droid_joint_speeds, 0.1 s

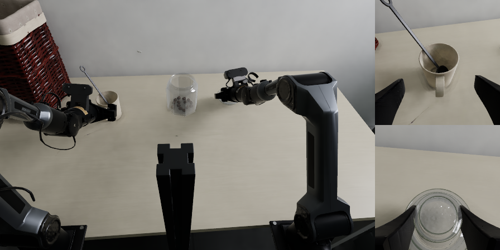R joints 9 132 -78 0 -12 -2, 563 -211 37, 78 12 -62, 15 -99 1, 57. L joints -6 98 -33 1 -27 0, 404 267 114, 85 -8 -53, -10 -100 0, 100. Camera -154 -5 651, 66 -3 -75, -3 -100 2

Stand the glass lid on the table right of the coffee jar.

[0.00, 0.00, 0.01, 0.01, -0.05, -0.02, 0.20, 0.00, 0.00, 0.00, -0.01, 0.00, 0.00, 0.00]
